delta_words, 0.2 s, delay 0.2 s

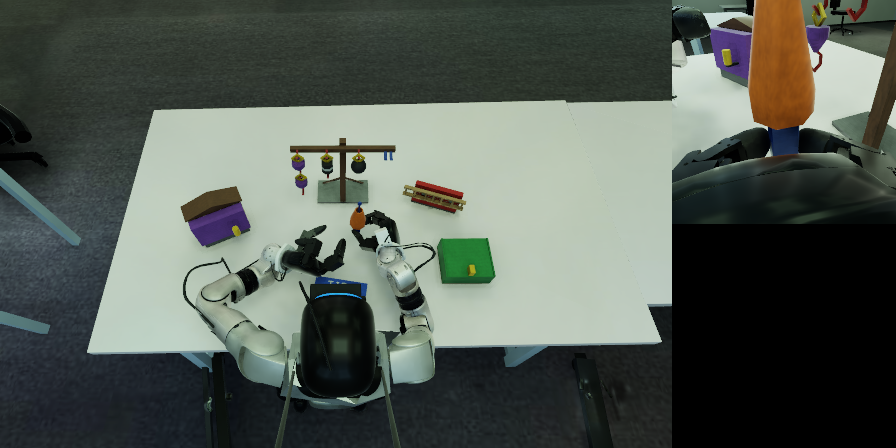R 39 900 475, -90 20 38, 39 1 92, 18, tips -28 74 127, -28 99 122, -56 44 53. L -21 823 415, 67 -10 74, 73 -10 -68, 49, tips 27 54 123, 31 115 125, 53 41 49. Camera 995, -2 88 48, 100 2 0

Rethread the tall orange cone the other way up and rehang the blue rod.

R right 31 up 17 away 37 cw 7 tipright 1 close 18t500500500i500500500 L left 10 up 21 away 15 tipnear 1 ccw 5 tipright 9 close 3t500501500i500499500
